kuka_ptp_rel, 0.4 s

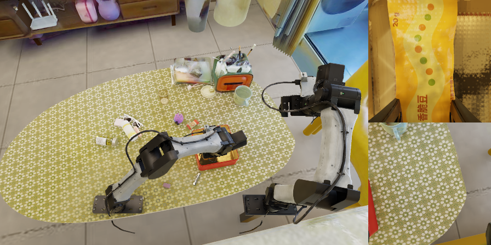R joints -12 77 97 -84 -5 -11, 276 -355 306, 45 -1 -89, 0 -100 1, 98. L joints -67 131 106 -64 -21 -77, 229 -71 39, 33 14 -93, 20 -98 -8, 41. Camera -154 30 977, 49 1 -87, 0 -100 -1

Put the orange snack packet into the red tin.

L: PTP_REL {A1 0.04, A2 0.09, A3 0.06, A4 -0.19, A5 0.34, A6 0.11}
L: GRIP(40.6)
